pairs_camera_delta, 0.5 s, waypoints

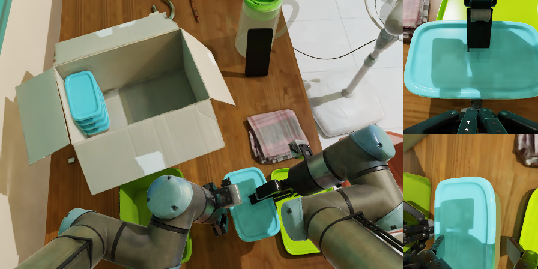R 155 164 842, -58 47 66, 77 7 63, 83. L 59 196 853, 39 28 87, 24 89 -40, 0. Camera 901, 0 -42 -91

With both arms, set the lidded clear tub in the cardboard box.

R: position x=-7 y=+3 z=+3 rotation rx=+1.5 ry=+5.2 rz=-2.4 grip=-1 | L: position x=-1 y=+2 z=+2 rotation rx=-0.1 ry=+0.0 rz=+0.0 grip=-1
